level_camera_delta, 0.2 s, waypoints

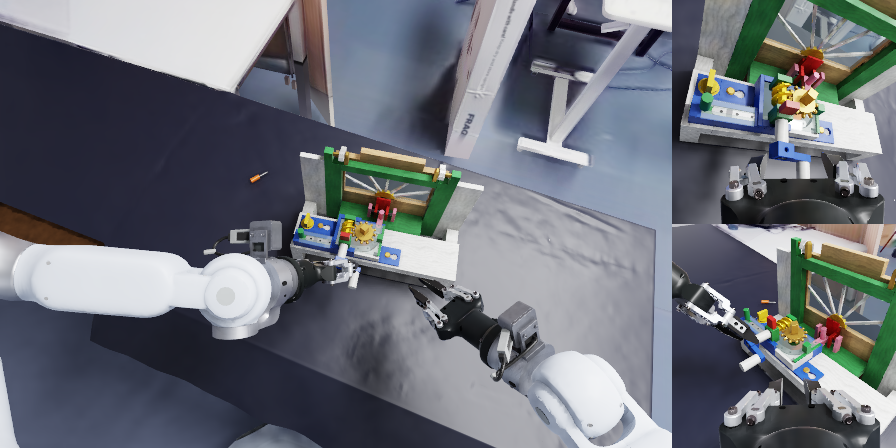R 144 712 228, -48 57 66, 80 -1 60, 24. L 10 751 282, 49 77 41, 87 -46 -18, 62. Camera 898, 0 90 44, 100 0 0

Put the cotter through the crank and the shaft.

R500500500500500500499 L477486495501502502495
